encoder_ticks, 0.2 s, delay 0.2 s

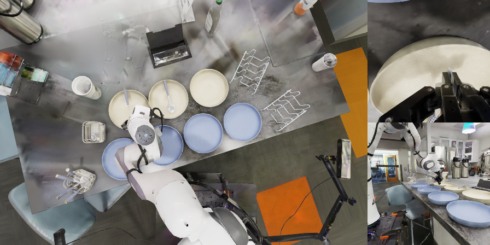R joints 30 26 8 -118 16 169 -12, 557 419 42, 27 34 -90, -55 83 14, 8. Camera 450 206 988, 10 -6 -99, 2 -100 6
2387,2345,2135,706,2230,3971,1911,8

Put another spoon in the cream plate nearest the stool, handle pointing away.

2368,2380,2156,726,2231,3994,1874,0
